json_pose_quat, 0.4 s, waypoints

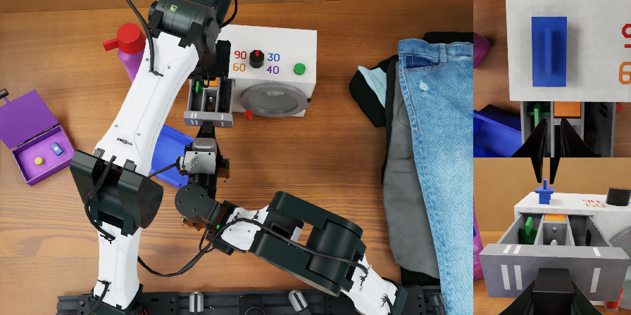R 346 81 139, 100 -9 -1, -9 -100 2, 20. L 448 84 208, 30 0 -96, -10 -99 -3, 10. Camera 28 28 894, 33 -1 -95, -2 -100 0
{"right": {"position": [0.346, 0.081, 0.139], "rotation": [0.039, 0.709, -0.026, 0.704], "gripper": 0.020}, "left": {"position": [0.448, 0.084, 0.208], "rotation": [0.007, -0.987, 0.050, -0.150], "gripper": 0.010}}

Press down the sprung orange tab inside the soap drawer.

{"right": {"rotation": [0.038, 0.709, -0.027, 0.704], "gripper": 0.000}, "left": {"position": [0.448, 0.073, 0.187], "rotation": [-0.001, -0.991, 0.049, -0.123], "gripper": 0.000}}
